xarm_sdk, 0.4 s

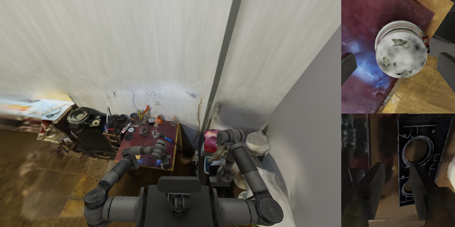R 225 -358 131, -16 -17 -97, -3 -98 18, 21. L 331 98 394, 0 -1 -100, -94 -34 0, 74. Camera -98 15 1470, 65 3 -76, 2 -100 -2
right.set_servo_cartesian([225.2, -357.6, 130.9, 169.8, 8.6, -3.4])
right.set_gripper_position(227)
left.set_servo_cartesian([331.2, 98.0, 394.4, -179.9, -0.4, -70.3])
left.set_gripper_position(783)

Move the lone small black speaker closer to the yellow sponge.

right.set_servo_cartesian([225.4, -357.7, 130.9, 169.8, 8.5, -3.4])
right.set_gripper_position(232)
left.set_servo_cartesian([327.4, 95.7, 373.6, -180.2, 0.0, -70.3])
left.set_gripper_position(349)
